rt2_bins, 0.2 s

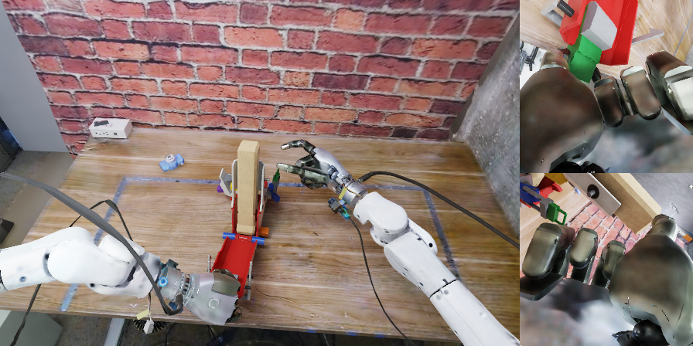R 634 -44 281, 11 99 0, -98 10 19, 69, tips -9 -121 249, -6 -204 250, 12 -136 156, 36 -137 150, 50 -146 133. L 330 78 123, 52 -5 -86, -10 -99 0, 34, tips -42 149 229, -41 195 227, -16 150 130, 6 152 125, 21 163 111. Camera 35 -25 880, 68 4 -74, 7 -100 0

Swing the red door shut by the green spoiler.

0 128 128 128 128 128 128 63 128 128 128 128 128 128 128 128 128 128 128 128 128 128 128 137 127 148 128 129 128 181 128 128 128 128 128 128 128 128 128 128 128 128 128 128 128
